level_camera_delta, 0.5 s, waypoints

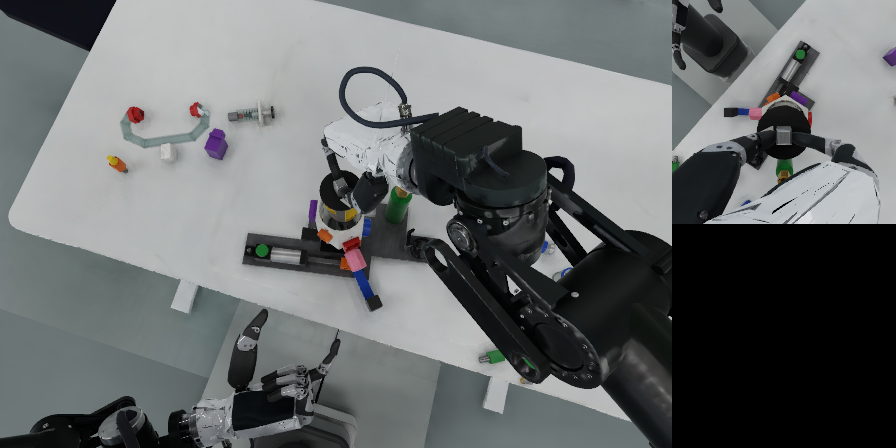R -6 500 188, -27 95 -15, -43 2 90, 12, tips -1 109 195, -2 156 203, -11 117 143, -31 122 144, -48 129 144. L -56 594 26, 40 -19 90, 89 32 -34, 90, tips 25 76 196, 26 189 207, 31 119 145, 50 121 142, 66 128 140. Camera 760, -2 96 27, 100 2 0

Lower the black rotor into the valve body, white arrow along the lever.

R499511500499501502488t500500500i500500500 L500500500500500501505t500501500i500499500r500500500
